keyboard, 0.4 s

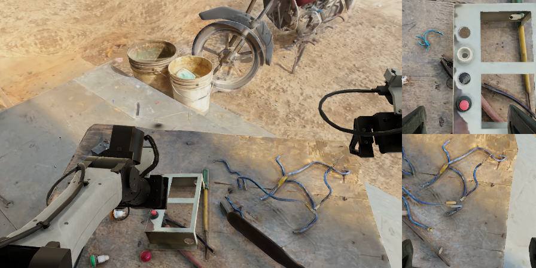R 325 414 412, -3 87 49, 100 2 3, 98. L -117 605 441, 15 87 46, 99 -12 -9, 67. Camera 737, 0 68 73, 100 0 0

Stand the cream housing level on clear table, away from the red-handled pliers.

L> d3 f13 w2 x2
